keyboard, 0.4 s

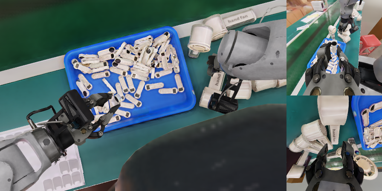R 214 942 230, 2 100 9, -95 -1 30, 44. L -68 767 111, 77 28 57, 58 5 -81, 15. Camera 1022, 0 99 17, 100 0 0

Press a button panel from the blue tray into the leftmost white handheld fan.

R> d1 f10 w2 L> a3 w1 k3 q1 l1 x15
